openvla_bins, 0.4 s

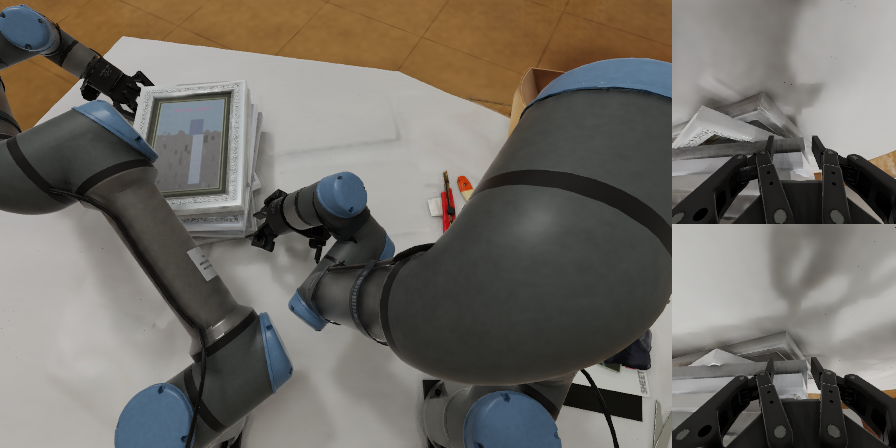R -187 7 752, -66 19 73, -18 90 -40, 50. L -488 -305 898, 66 46 60, 25 -88 40, 50. Camera 754, 0 -42 -91

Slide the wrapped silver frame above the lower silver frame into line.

121 134 131 131 121 146 146 132 127 131 128 128 135 147
